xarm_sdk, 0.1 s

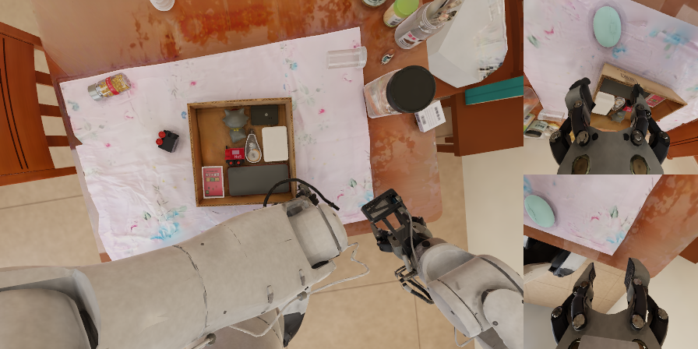R 316 -270 114, 12 12 -98, 71 -71 0, 54. L 315 -47 101, -2 -2 -100, -61 79 0, 67. Camera 444 44 706, -13 -2 -99, 18 -98 0
right.set_servo_cartesian([315.7, -269.6, 113.8, 179.9, -10.1, 45.1])
right.set_gripper_position(379)
left.set_servo_cartesian([314.8, -46.9, 101.4, -179.7, -2.0, -142.4])
left.set_gripper_position(473)

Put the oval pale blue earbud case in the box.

right.set_servo_cartesian([315.7, -269.6, 113.7, 180.0, -10.0, 45.0])
right.set_gripper_position(376)
left.set_servo_cartesian([298.6, -61.7, 94.2, -179.7, -1.8, -141.0])
left.set_gripper_position(471)
